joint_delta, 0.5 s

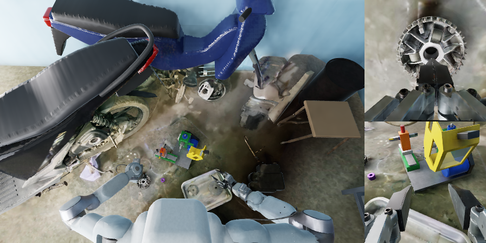R joints -40 15 -58 96 48 34 -5, 342 -217 225, 58 69 -42, 77 -64 0, 46. L joints 43 -39 29 -92 -112 39 -55, 318 270 70, 0 0 -100, 9 -100 0, 0. Camera 58 -6 1557, 44 0 -90, 2 -100 1

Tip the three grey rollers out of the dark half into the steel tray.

R500500500500500500500501 L454504580521493462534500
